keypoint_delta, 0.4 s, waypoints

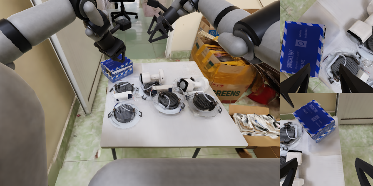R 47 263 605, -70 71 -4, -2 4 100, 89. L -87 304 492, 27 88 39, 74 7 -67, 44. Base. Camera 439, 0 72 69, 100 0 0

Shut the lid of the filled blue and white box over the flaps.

R500500500500500495500500504 L505469472533502468465497530 B500500500
